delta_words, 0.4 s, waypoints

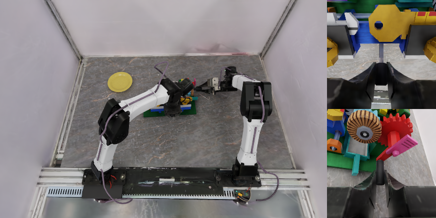R 163 902 617, -98 20 8, -3 -47 88, 15. L 13 867 447, -2 96 28, 100 0 5, 20. Camera 962, -3 88 48, 100 3 0

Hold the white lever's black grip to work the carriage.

R right 3 up 25 near 40 tipaway 1 tipright 1 close 15 L right 4 up 9 away 12 tipaway 2 ccw 1 tipright 2 close 20
